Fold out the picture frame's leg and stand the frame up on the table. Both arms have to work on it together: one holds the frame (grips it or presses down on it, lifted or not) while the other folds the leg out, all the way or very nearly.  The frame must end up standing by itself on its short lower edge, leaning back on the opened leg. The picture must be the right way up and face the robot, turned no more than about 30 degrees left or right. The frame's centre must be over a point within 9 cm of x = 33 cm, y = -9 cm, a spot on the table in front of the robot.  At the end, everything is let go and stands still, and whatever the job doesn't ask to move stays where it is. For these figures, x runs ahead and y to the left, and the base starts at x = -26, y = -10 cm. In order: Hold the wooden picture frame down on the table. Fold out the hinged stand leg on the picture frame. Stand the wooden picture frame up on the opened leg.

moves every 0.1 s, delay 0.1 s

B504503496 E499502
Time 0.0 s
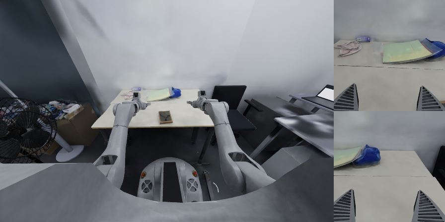C536 R559614442500544590600500501119e550592285 L444617439499546589600499502119e437592283 E500536

B508506493
B512509491
B515511490
B517513489
B517513489
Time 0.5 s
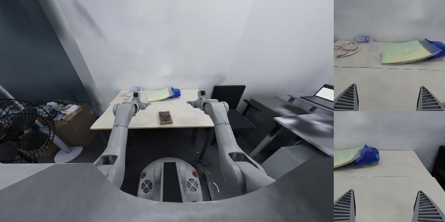C536 R561612440501544590600500499119e549590284 L446615439500546589600499500119e435590283 E500536

B518513489
B518513489
B518513489
B518513489
B517513489
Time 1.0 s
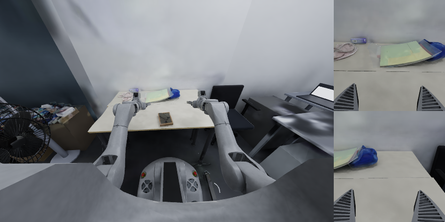C536 R562613440500544590600500500119e553591283 L447616437499546589600499502119e439591280 E500536

B517513489
B517513489
B518514489
B518514489
B518514489
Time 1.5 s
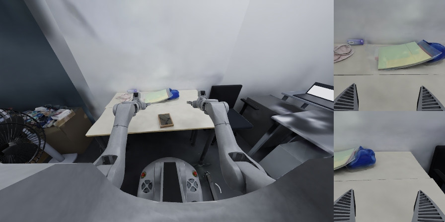C536 R560613441500544590600500500119e550590284 L445616438499546589600499501119e437591282 E500536

B518513489
B518513489
B517513489
B517513489
B517513489
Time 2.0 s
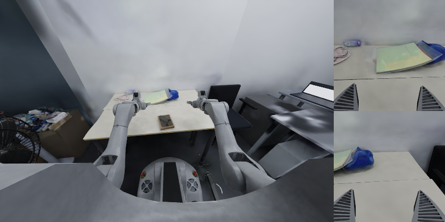C536 R562618439500544590600500500119e552595282 L447620436499546589600499502119e438595279 E500536

B518513489
B518513489
B518514489
B518514489
B517514489
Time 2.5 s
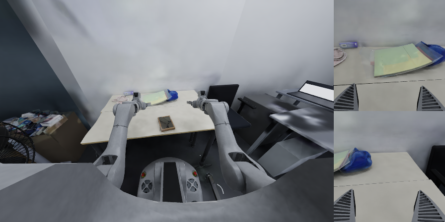C535 R560611441501544590600500500119e549589284 L445614439500546589600499501119e435589282 E500536

B517513489
B517513489
B517513489
B518513489
B518513489
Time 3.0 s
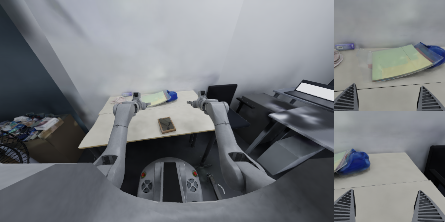C536 R561612441500544590600500500119e551589284 L446614438499546589600499501119e437590281 E500536

B518514489
B518514489
B517514489
B517513489
B517513489
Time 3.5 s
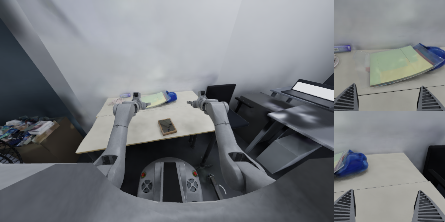C536 R562610437500544590600500500119e552588280 L447613434499546589600499501119e438588278 E500536

B517513489
B518513489
B518514489
B518514489
B518514489
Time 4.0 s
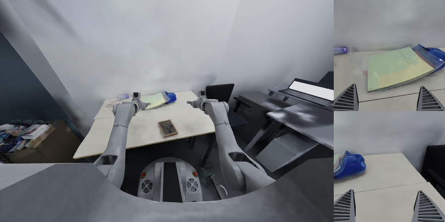C536 R562611440500544590600500500119e552589283 L447614438500546589600499501119e438589281 E500536

B517513489
B517513489
B517513489
B517513489
B517514489
